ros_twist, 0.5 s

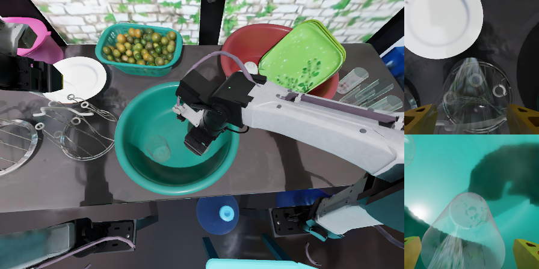R 263 -8 104, 13 16 -98, 77 -64 0, 78. L 361 377 245, 46 2 -89, -6 -100 -6, 57. Camera 65 29 570, 39 -7 -92, -7 -100 4

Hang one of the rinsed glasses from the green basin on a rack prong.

right_twist: {linear: {x: -0.001, y: 0.001, z: -0.027}, angular: {x: 0.00, y: 0.00, z: 0.00}}
right_gripper: {position: 0.078}
left_twist: {linear: {x: 0.011, y: 0.005, z: -0.019}, angular: {x: 0.00, y: 0.03, z: 0.00}}
left_gripper: {position: 0.046}
